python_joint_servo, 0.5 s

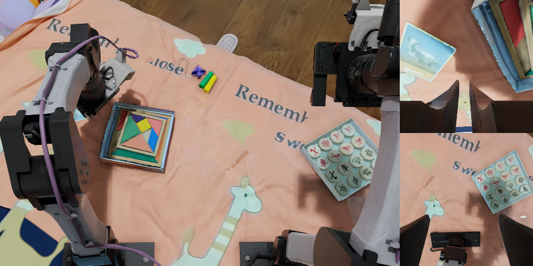R joints -11 86 112 -88 -4 -9, 276 -252 326, 46 -2 -89, -2 -100 1, 87. L joints 5 112 83 -58 -4 45, 345 270 73, 5 7 -100, -64 -77 -9, 13. Camera 5 10 879, 34 -2 -94, -1 -100 2
right.servo_j([-0.194, 1.504, 1.947, -1.538, -0.075, -0.159])
right.gripper.move(0.087)
left.servo_j([0.084, 1.953, 1.441, -1.005, -0.066, 0.779])
left.gripper.move(0.013)

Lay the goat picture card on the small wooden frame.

left.servo_j([0.148, 2.022, 1.559, -1.044, -0.042, 1.280])
left.gripper.move(0.012)
